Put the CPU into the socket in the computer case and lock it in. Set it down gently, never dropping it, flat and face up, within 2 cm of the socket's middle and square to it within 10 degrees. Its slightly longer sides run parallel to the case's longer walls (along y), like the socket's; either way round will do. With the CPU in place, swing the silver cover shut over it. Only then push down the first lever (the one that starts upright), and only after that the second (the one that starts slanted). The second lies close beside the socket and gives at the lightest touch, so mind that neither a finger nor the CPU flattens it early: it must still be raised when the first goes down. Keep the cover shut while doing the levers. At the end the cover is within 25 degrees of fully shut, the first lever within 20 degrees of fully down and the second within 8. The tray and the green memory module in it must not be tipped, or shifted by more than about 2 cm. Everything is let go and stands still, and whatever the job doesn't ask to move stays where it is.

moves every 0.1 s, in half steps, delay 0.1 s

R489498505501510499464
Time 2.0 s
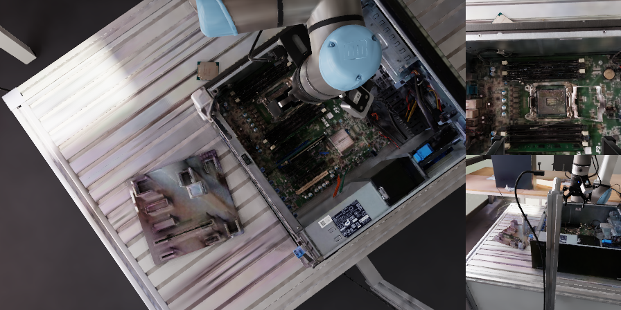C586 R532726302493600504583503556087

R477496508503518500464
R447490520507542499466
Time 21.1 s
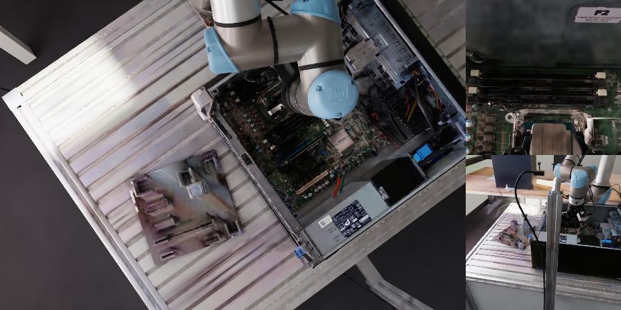C586 R529758309487597519581500559034

R548442526492502494500
R556464535493500496500
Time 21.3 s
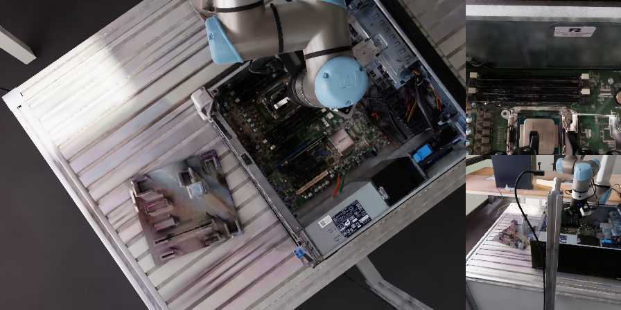C586 R532751311489598516581500559027

R563492542
R560502542
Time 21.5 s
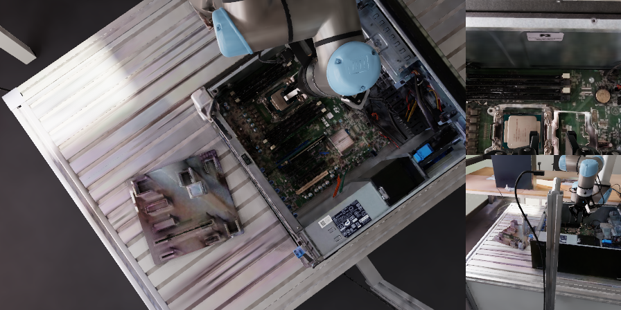C586 R539748315490599514581500559027

R542526532
R527542519
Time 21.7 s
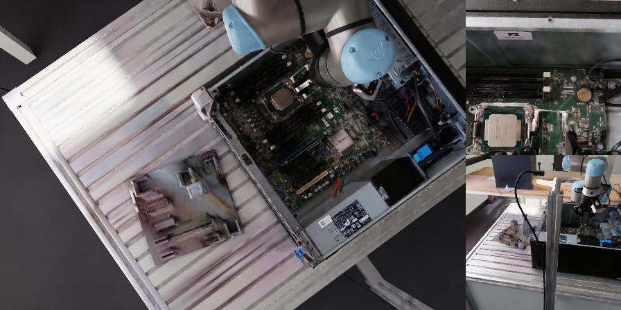C586 R544750319490599514581500559027

R510546507
R506536503
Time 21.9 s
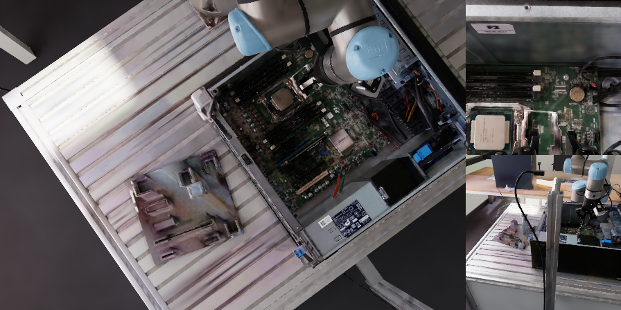C586 R544753319490599514581500559027

R501518501
R501508501
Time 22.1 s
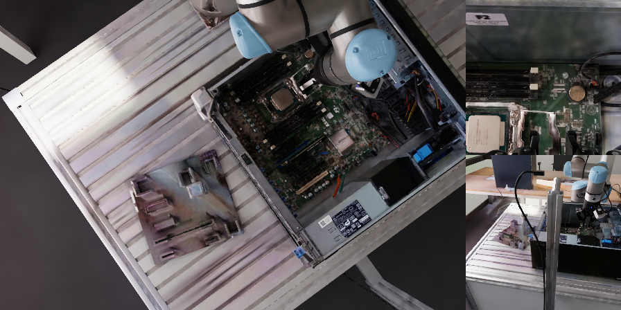C586 R545756319490599514581500559027

hold
hold
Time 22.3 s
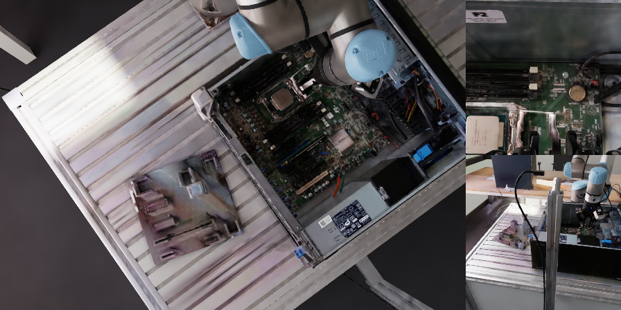C586 R545757320490599514581500559027

hold
R490496493
R480492485
R464486474
